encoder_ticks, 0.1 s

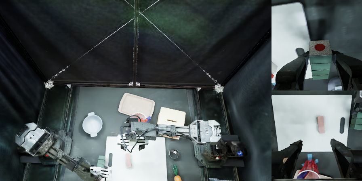R joints -3 22 -21 12 88 87, -29 2 181, -20 1 -98, -1 100 1, 63. L joints -32 6 28 12 62 56, -119 179 49, 22 1 -98, 8 100 2, 37. Camera -209 7 1225, 44 -1 -90, 2 -100 2
2009,2294,1812,2187,3050,3036,63,1687,2120,2365,2185,2751,2684,37

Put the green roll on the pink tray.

2009,2294,1812,2187,3050,3037,63,1744,2182,2174,2179,2859,2741,31
